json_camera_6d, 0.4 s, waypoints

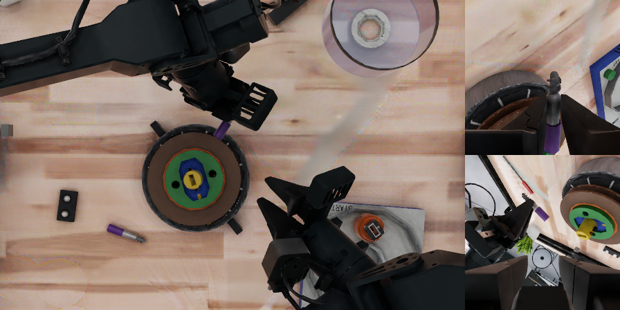R 48 49 640, -60 -58 55, -25 79 57, 30. L -3 -61 728, 35 38 86, 77 41 -49, 10. Camera 856, 0 0 -100
{"right": {"position": [0.048, 0.049, 0.640], "rotation": [0.761, -0.205, 0.615, -0.247, 0.786, 0.567], "gripper": 0.030}, "left": {"position": [-0.003, -0.061, 0.728], "rotation": [0.535, -0.832, 0.145, 0.768, 0.407, -0.494], "gripper": 0.010}}

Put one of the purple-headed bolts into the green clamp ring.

{"right": {"position": [0.034, 0.051, 0.640], "rotation": [0.722, -0.222, 0.655, -0.329, 0.723, 0.607], "gripper": 0.030}, "left": {"position": [0.009, -0.001, 0.680], "rotation": [0.203, -0.659, 0.724, 0.879, -0.203, -0.432], "gripper": 0.000}}
